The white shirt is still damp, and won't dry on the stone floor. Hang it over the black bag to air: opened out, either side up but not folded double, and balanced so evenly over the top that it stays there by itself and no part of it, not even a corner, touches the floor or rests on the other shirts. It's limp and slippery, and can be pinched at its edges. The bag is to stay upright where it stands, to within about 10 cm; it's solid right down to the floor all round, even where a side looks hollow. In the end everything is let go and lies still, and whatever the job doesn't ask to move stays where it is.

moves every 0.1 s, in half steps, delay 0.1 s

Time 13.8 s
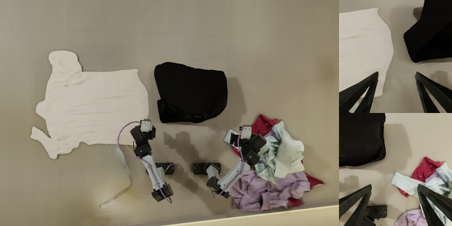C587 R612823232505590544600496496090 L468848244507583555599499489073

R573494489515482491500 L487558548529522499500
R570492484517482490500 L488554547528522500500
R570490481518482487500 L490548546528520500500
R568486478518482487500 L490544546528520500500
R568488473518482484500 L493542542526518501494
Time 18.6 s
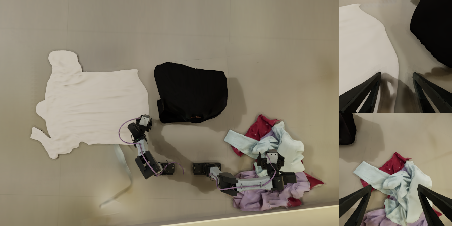C587 R654825204520575563596472504090 L464889258523568570595500469064

L496518498
L497522495
L498526492
L500500500500500500500
L500500500500500500500
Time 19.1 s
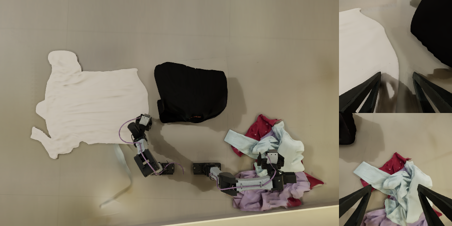C587 R654825204520575563596472504090 L464889260523565572595503468064

hold
hold
L501502497497498499460
L501502497497498499460
L501504495496498498460
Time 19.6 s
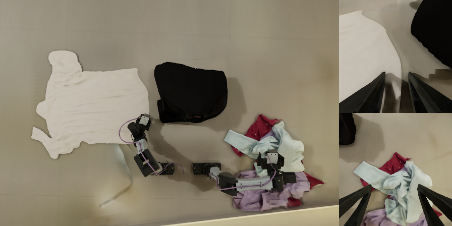C587 R654825204520575563596472504090 L464889261522564573594504467035

L502506492496498498476
L499506494496498500487
L497506495496498500492
L497504495496498500492
L498504497496498500492
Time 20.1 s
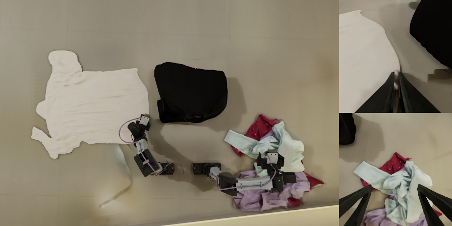C587 R654826204520575563596472504090 L464889260524564573594503467009

L496502498
L496502498
L496502498
hold
hold
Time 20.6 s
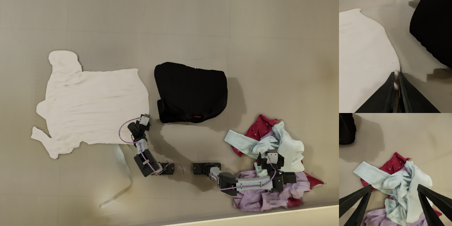C587 R654826204520575563596472504090 L464889260524565572594502467009

hold
L499456510506502499492
L502410520511504496492
L504368530519504493492
L503340543527504491492
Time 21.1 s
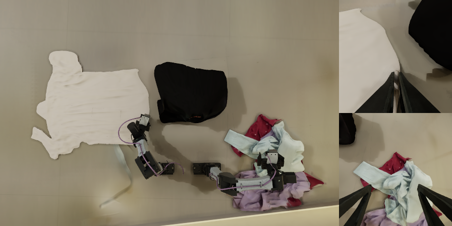C587 R654826204520575563596472504090 L464884260524566571595501467009

L510334548529504490492
L521336546527506486492
L535338547522510487492
L548338548521514488492
L564340552519516489492
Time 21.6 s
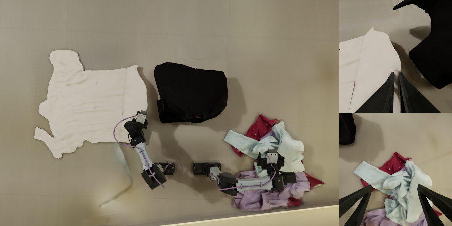C587 R654826204520575563596472504090 L463858266522559578596502471009

L573342554518518491492
L581348556517516494492
L584352557519512496492
L587358559517510497492
L587360559516508495492
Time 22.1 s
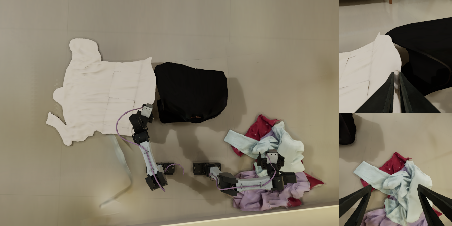C587 R654826204520575563596472504090 L476834276530556577593500464009

L585362563516508495492
L585374568513506494492
L587384567511508496492
L589386566511508496492
L558414546511506496492
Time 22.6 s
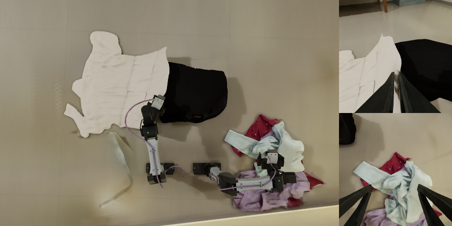C587 R654826204520575563596472504090 L493812287533554577592501460009

L534442529511504496492
L515468514510504494492
L508474516511502496492
L508474516511502496492
L508474516511502496492
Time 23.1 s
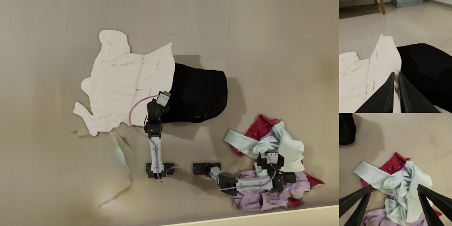C587 R654826204520575563596472504090 L499806290535554577591501458009

L508474516511504496492
L507476515512504497492
L507476512511504498492
L508478509511504498492
L507480508509506499492
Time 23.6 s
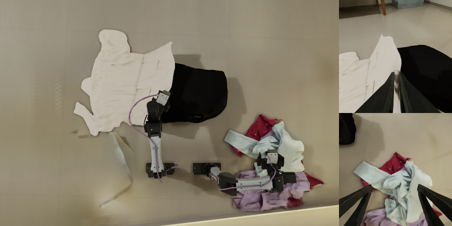C587 R654826204520575563596472504090 L499805291535553578591500459009

L508484505509506499492
L508486502507506500492
L507490500504504500492
L504494500
hold
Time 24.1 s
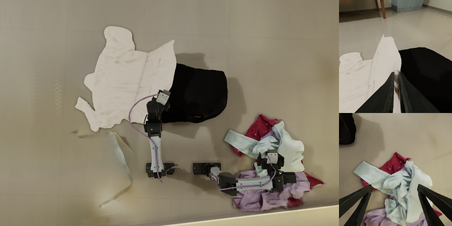C587 R654826204520575563596472504090 L499803292536550579591500458009

hold
hold
hold
hold
hold
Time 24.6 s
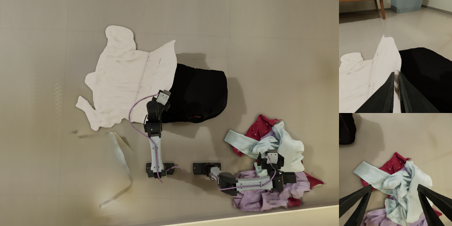C587 R654826204520575563596472504090 L499803292537549579591500458009

hold
hold
hold
L526498484498504501492
L551496469498506501492
L570492458498508501492
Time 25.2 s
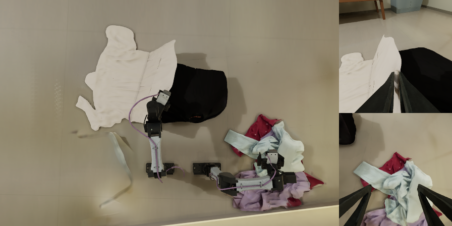C587 R654826204520575563596472504090 L501803292537549579590501457009

L582488446498508501492
L576486440497504502492
L568490443497502502492
L566500444492500502492
L565510445490500503492
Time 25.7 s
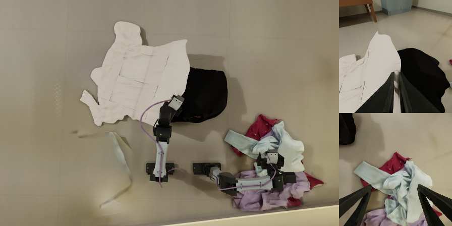C587 R654826204520575563596472504090 L518798284545548575585503448009

L564512447489500502492
L563516446488498503492
L561518447489496504492
L558520449489494504492
L554524451489492504492
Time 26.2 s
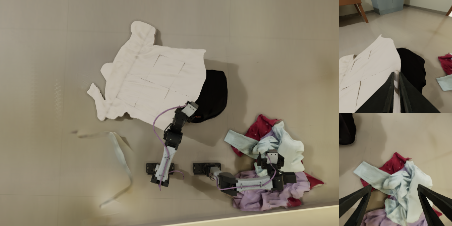C587 R654826204520575563596472504090 L537797275550550571580503440009

L552528455487490506492
L550532456485488507492
L551534457487488506492
L553534461488486507492
L557534466488488507492
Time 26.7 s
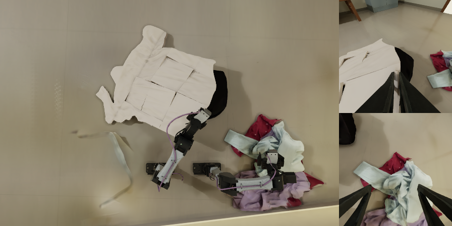C587 R654826204520575563596472504090 L553799266552553567578503437009

L559538467488488507492
L562538472489486504492
L563536473490486503492
L563534473491486505492
L563534476491486505492
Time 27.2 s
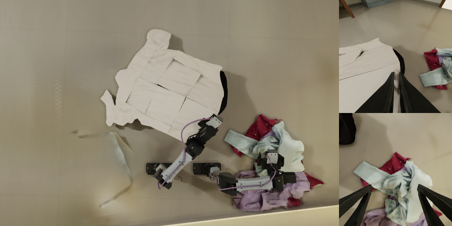C587 R654826204520575563596472504090 L569803258552556564576503436009

L561536477491486505492
L557546478489484509492
L556554476488484512492
L554560474488486512492
L553568472488486514492
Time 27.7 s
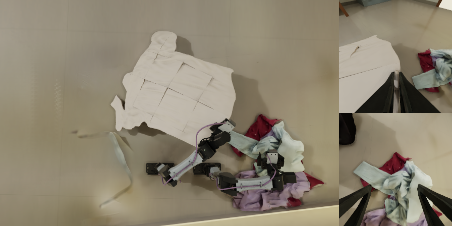C587 R654826204520575563596472504090 L586805251553558562576502435009

L550572474488486514492
L548572476488484514492
L547578477488484514492
L546582475488484514492
L544584476489484516492
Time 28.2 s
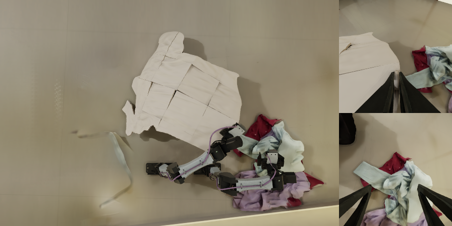C587 R654826204520575563596472504090 L601813244552562559575500434009

L539590476491484517492
L538592477491484517492
L534594479493484519492
L528596485495484519492
L522604489496482521492
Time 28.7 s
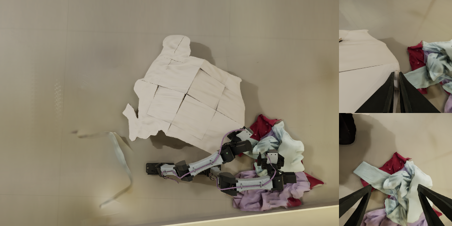C587 R654826204520575563596472504090 L614826238550567556575500433009

L512606493499482522492
L503608501502480522492
L494610506503480521492
L487602510503480521492
L471610518503480524492
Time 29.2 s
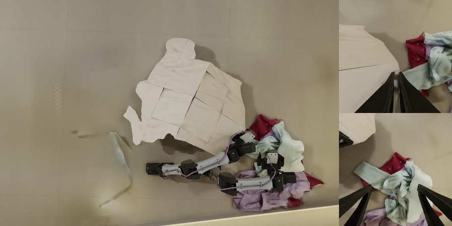C587 R654826204520575563596472504090 L621841234545571554574504433009

L459614520504480526492
L450612521504480526492
L454590521505480523492
L457574521505480520492
L457568521506482517492
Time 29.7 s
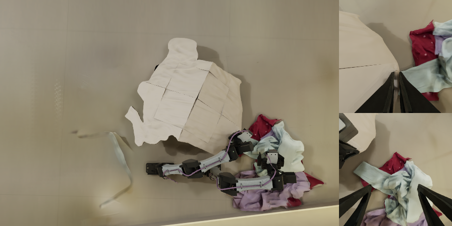C587 R654826204520575563596472504090 L620853234540574554575508434009

L451572520505482520492
L449572519503482521492
L450560521505482520492
L451558523505482520492
L449560524505482520492
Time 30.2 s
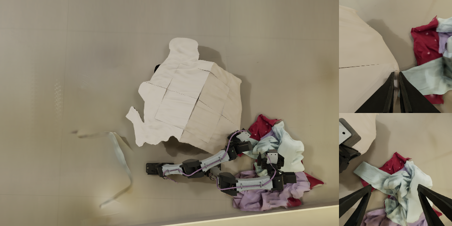C587 R654826204520575563596472504090 L620858234539574555575509435009

L447562525505482520492
L446560523503482521492
L448554522503482521492
L451548523505482520492
L451546520505482520492
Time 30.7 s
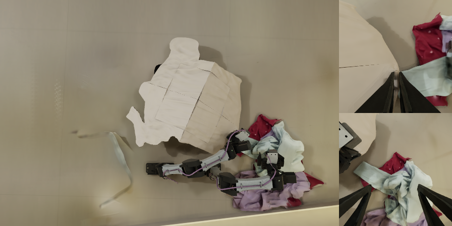C587 R654826204520575563596472504090 L619860235538575555576509435009

L450548521505482520492
L450548521505482520492
L454542521504484519492
L464526517504486514492
L475508513505490509492
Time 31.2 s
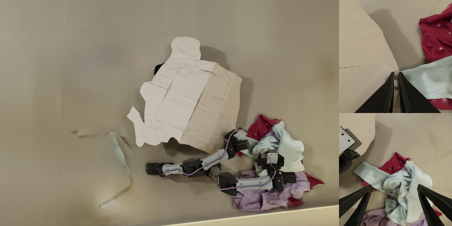C587 R654826204520575563596472504090 L615866236531577556577514438009

L487496506505494504492
L495492503
L501492502
L503492498
L505492497
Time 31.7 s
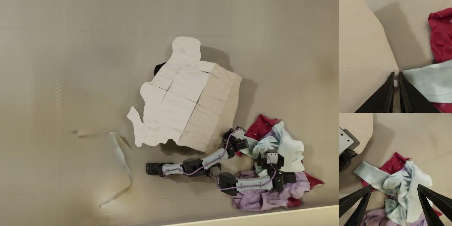C587 R654826204520575563596472504090 L612867237526577559579518442009

L505492497
L505492497
L505492497
L505494497
L505492497
L503494498
L504494500
L504494500
L504494500
L504494500
L504494500
L504494500
L484472508
L461448517502500496492
L442428523
L428412532502496496492
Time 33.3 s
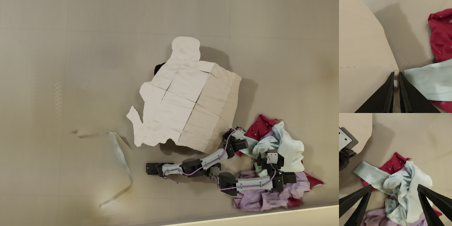C587 R654826204520575563596472504090 L610865238526576559579518442009

L448434527
L467472511
L481512495497502507492
L486528492495504510492
L488526491496504509492
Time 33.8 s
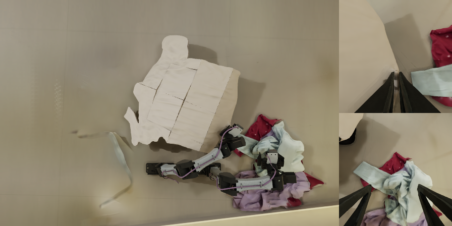C587 R654826204520575563596472504090 L603852243528573562582515445009

L491520494497504507492
L493518492497504507492
L497510495
L501502497
hold
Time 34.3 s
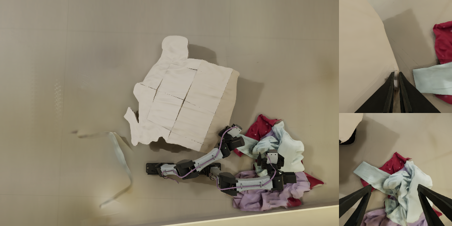C587 R654826204520575563596472504090 L602854242526574561581518444009

hold
L502502496
L502500496
hold
hold
